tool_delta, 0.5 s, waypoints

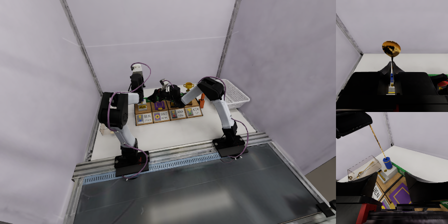R -119 606 843, -87 -2 49, 47 24 85, 89. L -209 482 855, -20 -4 98, 98 0 20, 4. Camera 756, 0 68 74, 100 0 0

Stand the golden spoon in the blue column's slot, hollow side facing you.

R500500500500500500501 L461500499500498501496
